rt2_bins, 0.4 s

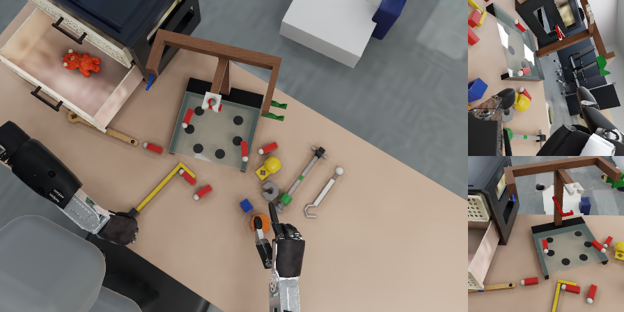R 340 -271 145, 76 62 -20, 40 -20 89, 69, tips 22 -3 163, 10 80 151, -2 34 79, -16 33 80, -26 24 71. L 187 40 12, 19 1 -98, -33 -94 -7, 19, tips -23 27 160, -10 55 147, 2 34 81, 17 32 80, 27 23 72. Camera 226 -231 1097, 21 8 -97, 39 -92 1

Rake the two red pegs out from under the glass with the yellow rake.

0 128 128 128 128 128 128 76 128 128 128 128 128 128 128 128 128 128 128 128 128 128 128 115 135 128 129 127 127 255 128 128 128 128 128 128 128 128 128 128 128 128 128 128 128
